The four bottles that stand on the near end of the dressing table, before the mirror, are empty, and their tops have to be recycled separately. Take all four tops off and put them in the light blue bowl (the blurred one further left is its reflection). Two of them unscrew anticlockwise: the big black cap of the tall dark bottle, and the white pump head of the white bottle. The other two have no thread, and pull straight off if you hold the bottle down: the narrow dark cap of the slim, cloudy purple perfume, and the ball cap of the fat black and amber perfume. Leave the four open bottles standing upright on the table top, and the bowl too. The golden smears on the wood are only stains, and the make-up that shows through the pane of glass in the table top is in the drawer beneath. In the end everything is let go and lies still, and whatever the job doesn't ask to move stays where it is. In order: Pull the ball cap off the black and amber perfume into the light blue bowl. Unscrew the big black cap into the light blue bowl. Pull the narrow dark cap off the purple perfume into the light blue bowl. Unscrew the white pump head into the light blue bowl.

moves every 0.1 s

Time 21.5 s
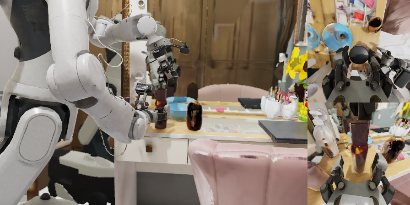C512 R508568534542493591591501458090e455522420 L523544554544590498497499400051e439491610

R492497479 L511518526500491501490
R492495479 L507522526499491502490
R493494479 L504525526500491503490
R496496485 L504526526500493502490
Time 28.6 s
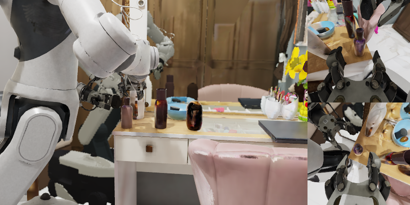C512 R479553530477562576596500529059e476503407 L465567543591523466465499406082e366502611

R497500502 L495505499
R497499502 L497504499
R498500501 L498502498
hold
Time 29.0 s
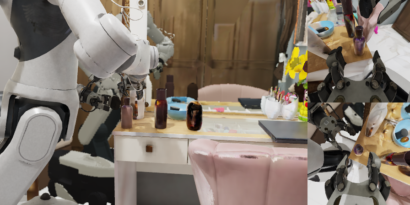C512 R478553530477562575596500529059e476504407 L464568543591523465465500406082e366502611

hold
hold
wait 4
R499502503 L505503498
R498505506 L511506497
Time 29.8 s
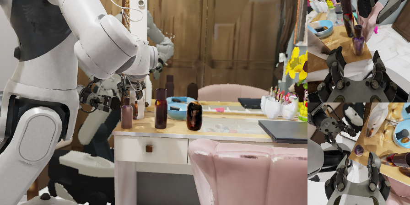C512 R478554531477562575596500529059e476505408 L465569542591523465464499407082e367503610

R497510511 L519508494
R496513515 L524510493
R494514517500499501483 L527508492500500499484
R494514518500499501483 L528507492500500499484
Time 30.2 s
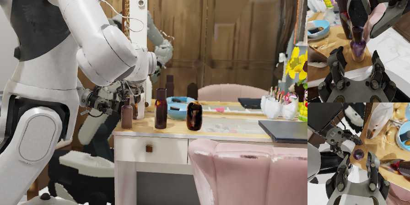C512 R476559537476562575595500530048e476509413 L474573538591523465464499407073e371509606

R496510513500500500490 L523504493500500499490
R497505507 L517503496
R500502503500500500460 L508502499500500500460
R500501501500501501460 L503500500500500500460
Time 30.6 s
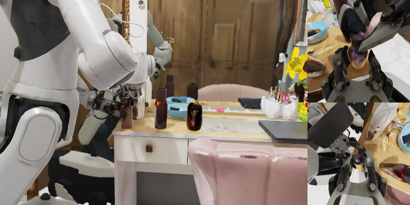C512 R475561539476562575595500530026e475512416 L479574536591522465464499407053e375513603

R500500500500501500472 L501500501500500500460
R501500500500500500476 L501500500500500500460
R500500500500500500476 L501500500500500500460
R500500500500500500476 L501500500500500500460
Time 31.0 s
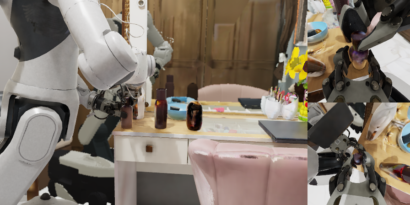C512 R475561539476562575595500530024e475512416 L479574537591522465464499407050e375513603

L500502501
R500499500 L498504501
R500495501 L497506501
R500492501 L496508502
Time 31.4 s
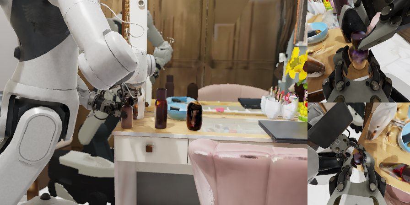C512 R475561539477563574596501530024e475512416 L479574536591520464464499407050e375513603

R500486502 L497508503
R500480503 L497507503
R500481504 L497508505502499502490
R500480505503500500490 L498508506502499503490
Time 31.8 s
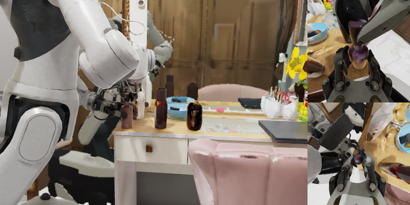C512 R475556539477563574596501529024e476511416 L479574536591520465464499407050e375513603

R500487502 L499504503
R500488501 L499503502
R500489501 L499502502
R500491500 L500502502
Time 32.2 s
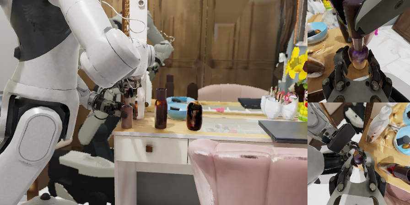C512 R475552540476562575596501529024e477510416 L479574536591521464464499407050e375513603

R501492500 L500501502
R502493499 L500500501
R502493500 L500500501
R502496500
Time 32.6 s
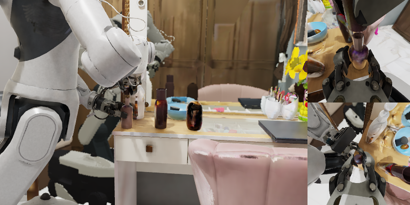C512 R475550539476562575596501529024e478510416 L479574536591522465464499407050e375513603

R501498500
hold
hold
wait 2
R509496507500501500490 L500500501500500500534
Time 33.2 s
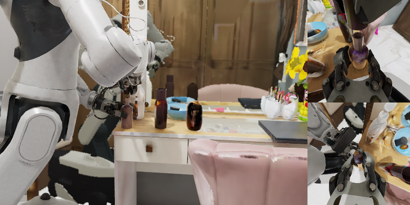C512 R475549540476562575596501529024e478510416 L479574536591522465464499407052e375513603

R517492515500503500490 L500500501500500500534
R524489522500505499490 L497499501500500500529
R525489525500505500490 L494498502500500500511
R527489527500505500490 L492497502
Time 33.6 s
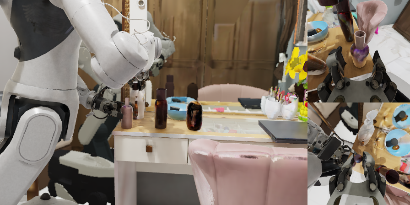C512 R485546547481563575597501523024e482512424 L478574537591523465464500407083e374512604

R518493517500503500490 L495497501
R517494517501503500490 L490495503
R523496522500505500490 L482493506
R527494526500506500490e505507530 L478493507
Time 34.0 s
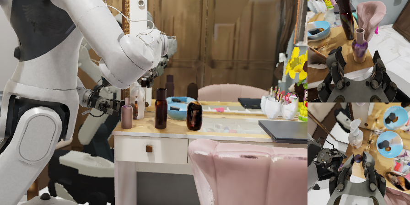C512 R494544555486564576599501517024e485513432 L473572539591522465464500407083e371509606

R516494517500503500490e501506520 L486496504
R516497518500503500490 L488494503
R523499523500505500490 L485491505
R528499526500506500490 L481490506
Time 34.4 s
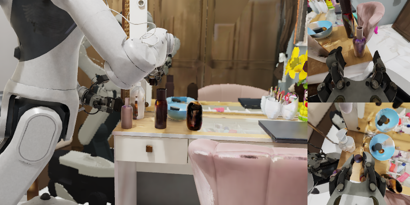C512 R502543563491564576599501510024e486515441 L466569542591523465464500407083e367505609

R517499517500503500490 L488493504
R516501517499503500490 L495496501
R522504521499505500490 L498497500
R526504526500506500490 L498498501
